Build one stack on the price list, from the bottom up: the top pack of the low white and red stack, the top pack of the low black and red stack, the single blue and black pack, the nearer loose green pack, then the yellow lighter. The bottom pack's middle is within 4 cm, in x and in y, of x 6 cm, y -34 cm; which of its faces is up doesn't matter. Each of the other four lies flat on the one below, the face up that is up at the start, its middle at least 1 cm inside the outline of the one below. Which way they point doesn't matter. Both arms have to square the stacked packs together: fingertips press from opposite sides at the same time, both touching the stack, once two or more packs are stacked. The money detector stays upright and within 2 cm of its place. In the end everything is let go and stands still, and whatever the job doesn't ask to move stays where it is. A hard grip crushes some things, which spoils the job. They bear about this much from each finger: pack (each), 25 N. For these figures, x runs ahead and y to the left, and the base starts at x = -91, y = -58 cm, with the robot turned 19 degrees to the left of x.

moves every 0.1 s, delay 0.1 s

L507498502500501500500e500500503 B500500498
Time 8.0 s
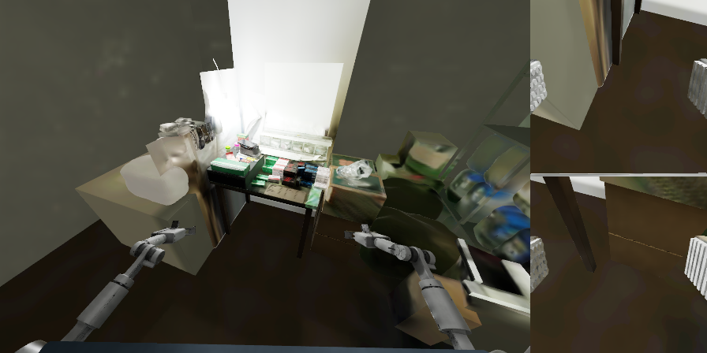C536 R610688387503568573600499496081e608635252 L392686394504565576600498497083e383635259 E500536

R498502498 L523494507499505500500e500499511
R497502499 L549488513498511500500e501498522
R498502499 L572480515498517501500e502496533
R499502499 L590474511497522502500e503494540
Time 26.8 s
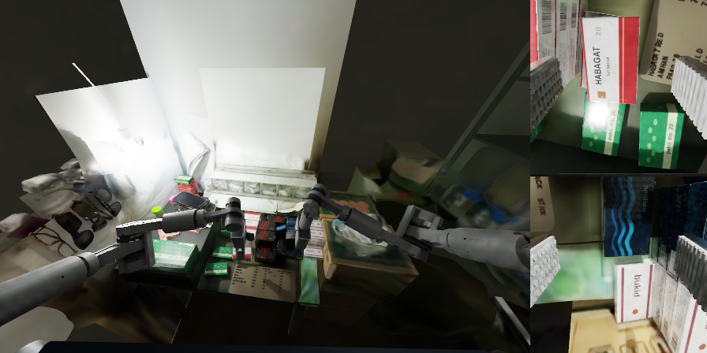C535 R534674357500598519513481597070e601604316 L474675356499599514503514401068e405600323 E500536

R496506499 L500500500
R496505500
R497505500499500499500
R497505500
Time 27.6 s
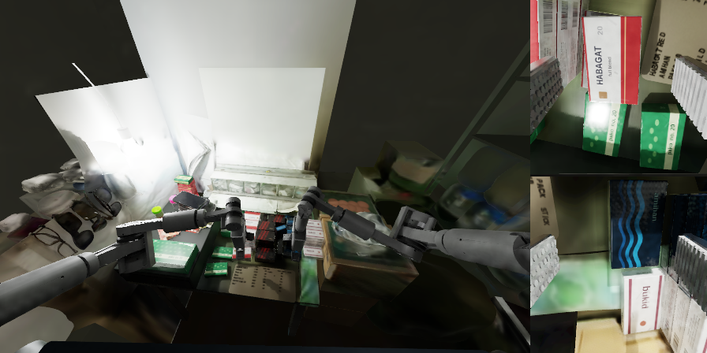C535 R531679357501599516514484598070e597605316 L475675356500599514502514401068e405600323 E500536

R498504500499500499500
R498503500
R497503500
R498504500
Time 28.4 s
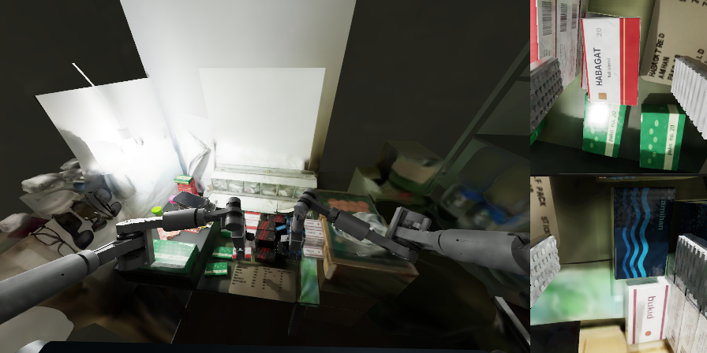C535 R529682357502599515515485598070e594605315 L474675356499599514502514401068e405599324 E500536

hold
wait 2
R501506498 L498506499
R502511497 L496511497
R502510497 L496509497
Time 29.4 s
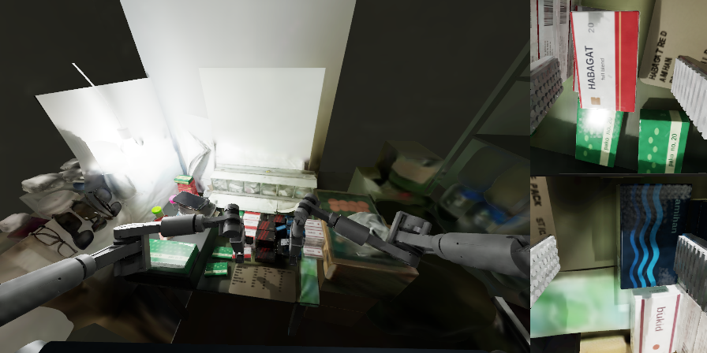C535 R530688356502599515515485598070e595607313 L473682355500599516503516401068e403602322 E500536

R502511497501500499500 L496512498
R502511499 L498511499
R500513501 L499513501501500500500
R501512501 L498512501
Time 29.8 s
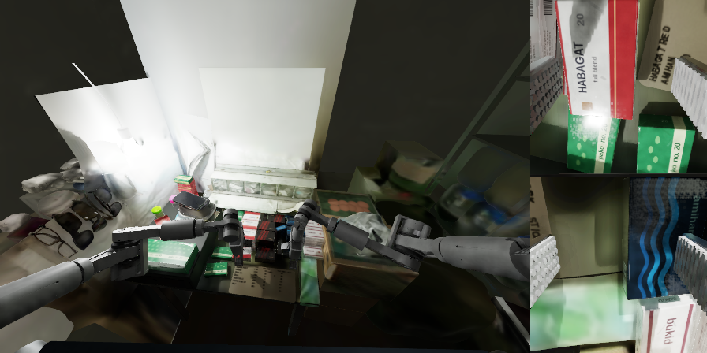C535 R531694356503599516515484598070e594609311 L472687356500599516504516401068e402604320 E500536

R501509500 L499510500
R501508501 L500509501
R500506501501500500500 L500506500
R500504500 L500504500501500500500e498497502
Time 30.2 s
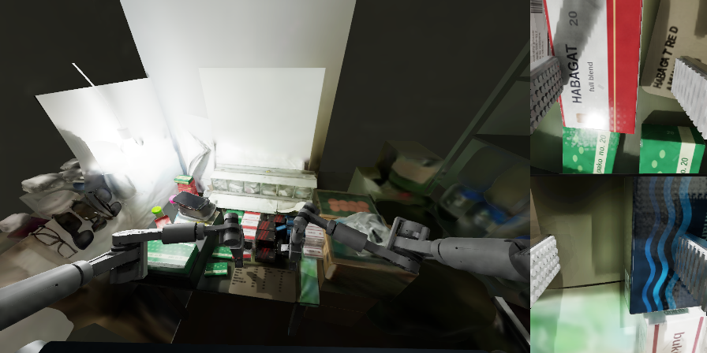C535 R531697357503599517515483597070e594610310 L471690356500599516504516401068e402605319 E500536

R500502493 L500502497e497497502
R499501488 L499501493
R499501489 L499500494
R499500489 L500500496
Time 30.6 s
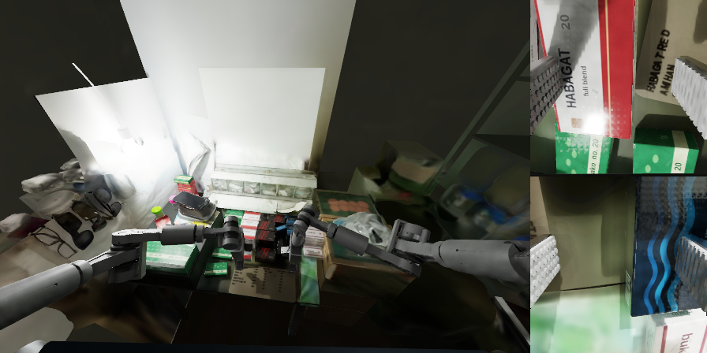C535 R530697354503598518514482597070e595611309 L472691354500598517503517402068e402605319 E500536

R499501487 L500501497
R499501489 L500501498
R499500489 L499494500
R499501488 L500488501
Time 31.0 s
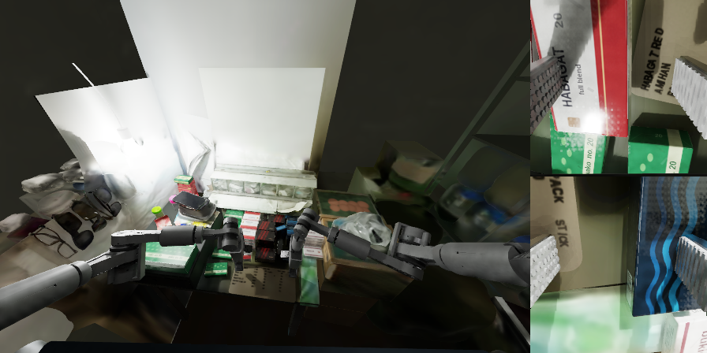C535 R530697349503598517514482597070e595612307 L471690353500599517503517402068e401605319 E500536

R500501492 L500492501
R500501496 L501492504499500500500
R500500497 L500489506
R500500497 L500488508498500500500
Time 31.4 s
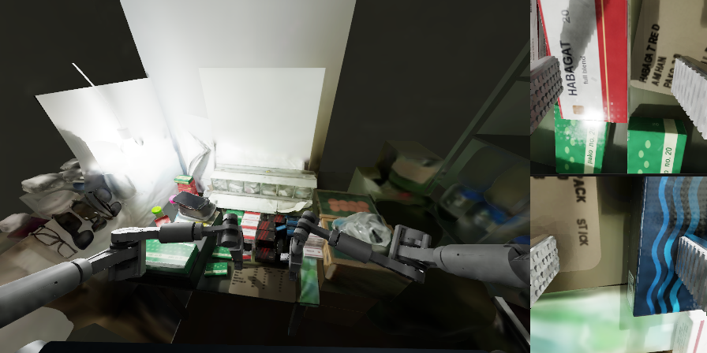C535 R529697347503598518514482597070e596613306 L471686354499599516504516401068e401603321 E500536

R500501497 L500489508
R500501498e501497504 L500491507
R501495499e502495506 L500496502
R502488501
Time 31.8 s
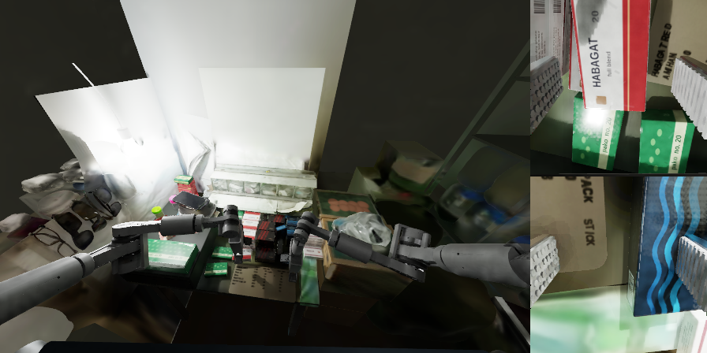C535 R529697345503599517514483597070e596613307 L471683356499599514504514401068e402601323 E500536

R502488502
R504490504500500501500
R506490506499500503500
R507490507498500503500
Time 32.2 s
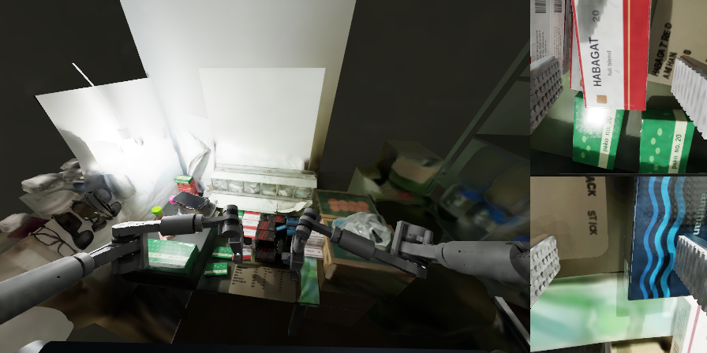C535 R531692346501599516515484598070e599611309 L471683356499599514504514401068e402601323 E500536

R508491506498500502500
R507492505499500502500
R506493506499500503500
R504496504
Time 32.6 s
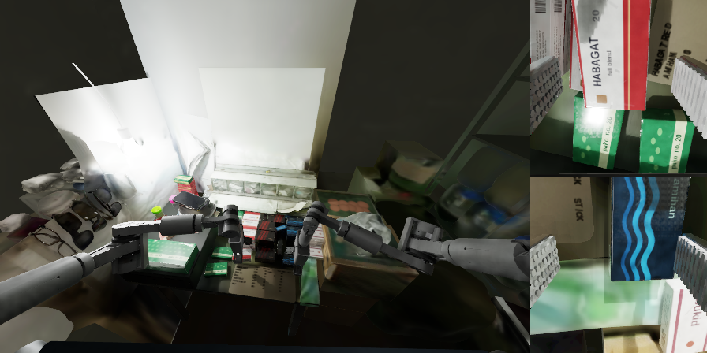C535 R533688348497599513515487598070e603610310 L471683356499599514504514401068e402601323 E500536

R504496503499500501500
R504495503
R504495504499500502500 Le498496503
R503496503 Le498496503
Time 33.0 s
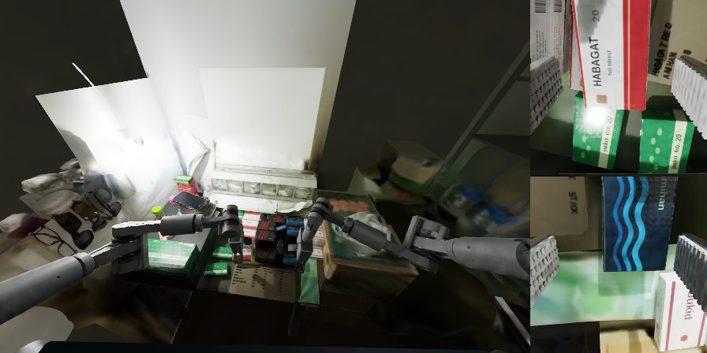C535 R535686349494599512515489598070e606609311 L471683356499599514504514401068e402600323 E500536

R504496503499500501500
R503496503
R503497503500500502500
R503497502
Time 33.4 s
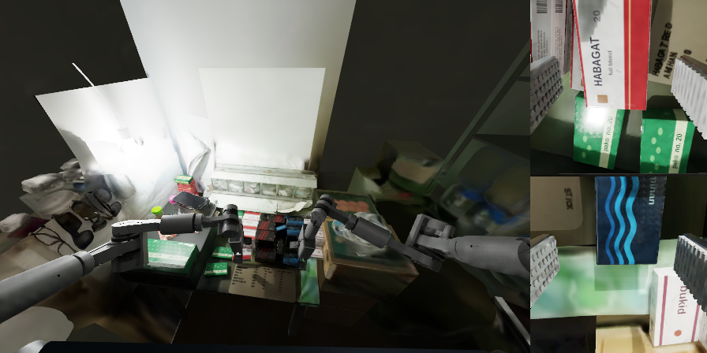C535 R536684351492599511515490598070e609608311 L471683356499599514504514401068e402600324 E500536

R504498502
R502498502499500501500
R502497502
R503497502499500501500
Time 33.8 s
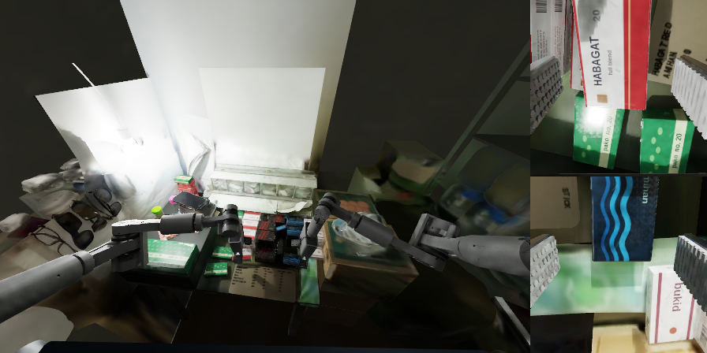C535 R537683351490599510515491598070e611607311 L471683356499599514504514401068e402600324 E500536

R502497502
R503498502500500501500
R502497502
R502497502499500501500
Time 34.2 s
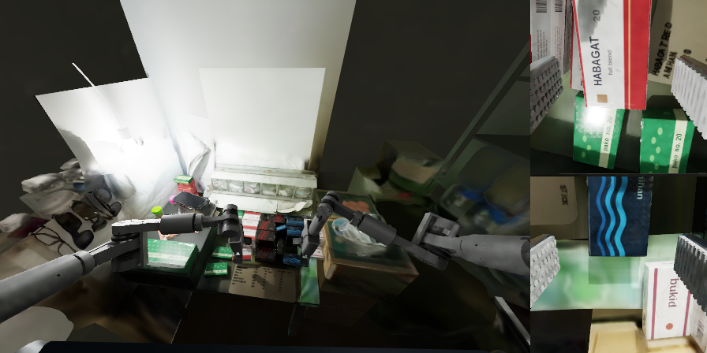C535 R538682352489599509515492599070e612607312 L471683356499599514504514401068e402600324 E500536

R502498502
R502499501
hold
hold
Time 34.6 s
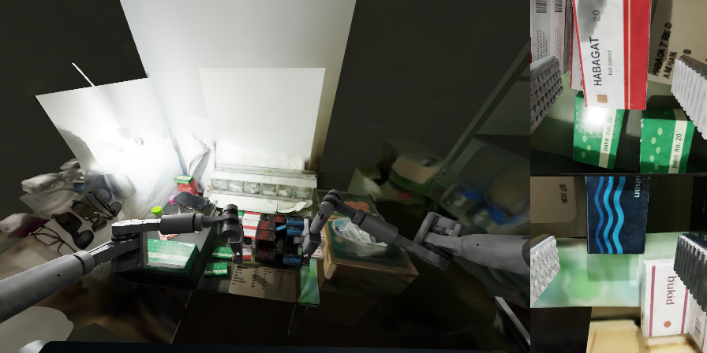C535 R538681352488599509515493599070e613606312 L471683356499599514504514401068e402600324 E500536

hold
L501506502499500499500
L501512503
L500514504500499500500
L500509502
L501508500499499500500
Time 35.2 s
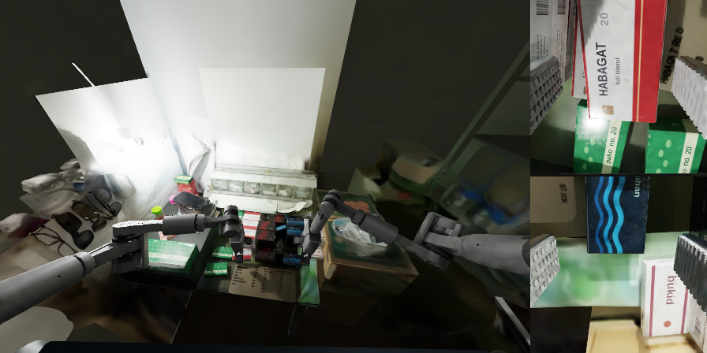C535 R538681352488599509515493599070e613606312 L472687358500599514505514401068e402600323 E500536

L500512501
L499511501
L500508501
L500504500500500501495
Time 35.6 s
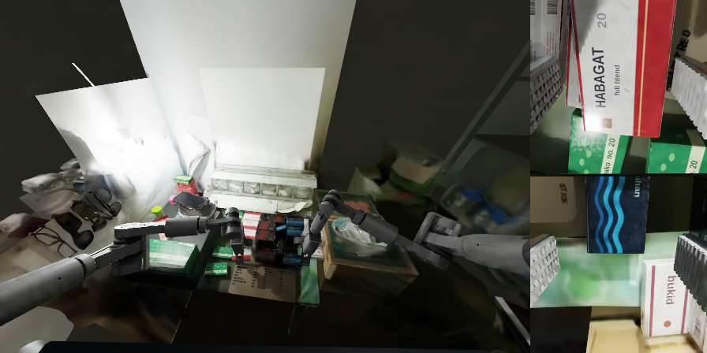C535 R538681352488599509515493599070e613606312 L472691359500599513506513401068e403601322 E500536

L500501499500500500495
L500500500500500500495
L499500500500500500492
L500500500500500500492
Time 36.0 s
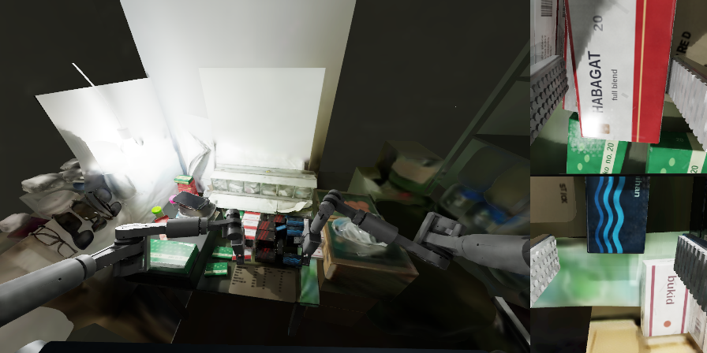C535 R538681352488599509515493599070e613606312 L472691359500599513506513401061e404602322 E500536

L500501500500500500492
L501500500500500500492
L500500500500500500493
L499500500500500500495
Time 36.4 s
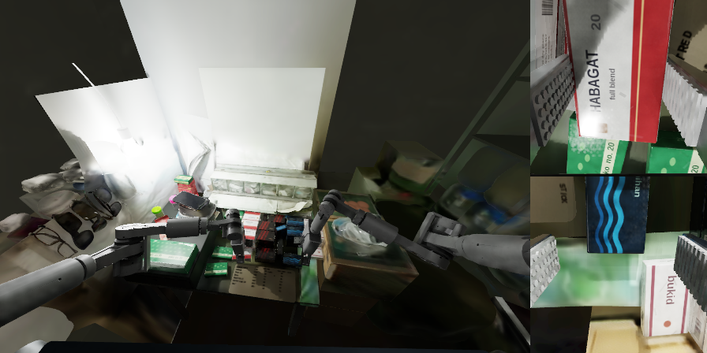C535 R538681352488599509515493599070e613606312 L472691359500599513506513401049e404602322 E500536

hold
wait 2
L500494500
L500488499
L501487498
